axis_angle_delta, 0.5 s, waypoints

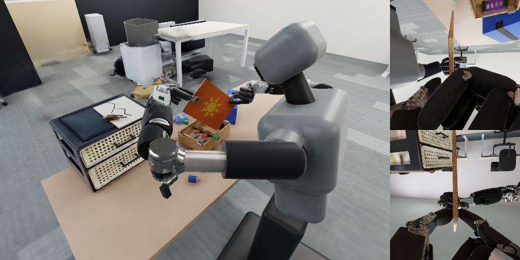R 294 -81 269, 43 90 -6, -90 43 2, 4, tips 23 36 156, 9 49 146, -2 34 79, -16 33 80, -26 24 71. L 369 58 326, -40 -80 -44, 90 -44 -2, 38, tips -23 14 163, -10 64 149, 2 34 81, 17 33 81, 27 23 72. Camera -56 613 679, 49 -64 -59, -80 -61 0

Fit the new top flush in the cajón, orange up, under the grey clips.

right position: 0.0 0.0 0.0; rotation: 0.73 0.64 -0.23 0.1; gripper: 0.0; index: 0.0 0.0 0.0
left position: -0.3 -1.0 -0.4; rotation: -0.34 -0.58 -0.74 0.2; gripper: 3.6; thumb: 0.0 0.0 0.0; middle: 0.0 0.0 0.0
